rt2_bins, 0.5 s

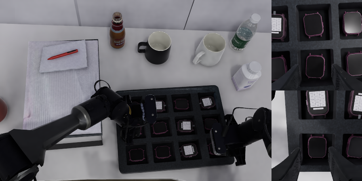R 197 -283 78, -3 22 -97, 100 9 0, 40. L 256 -25 74, 4 -33 -94, -100 -7 -2, 47. Camera -14 21 933, 41 -5 -91, 1 -100 6

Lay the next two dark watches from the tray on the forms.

0 128 128 125 128 128 128 153 128 128 125 128 128 128 136
